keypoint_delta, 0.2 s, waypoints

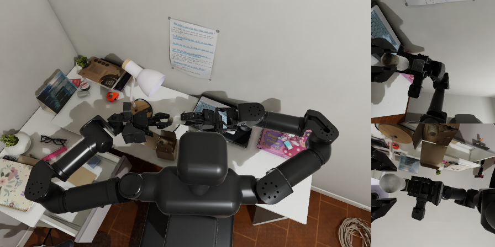R -2 829 462, -100 1 1, -1 -98 -18, 46. L -67 829 459, 99 5 14, 14 0 -99, 25. Camera 1064, 1 88 47, 100 -1 0

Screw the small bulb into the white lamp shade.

R496501499500496497500505499 L500500500498500513502500488
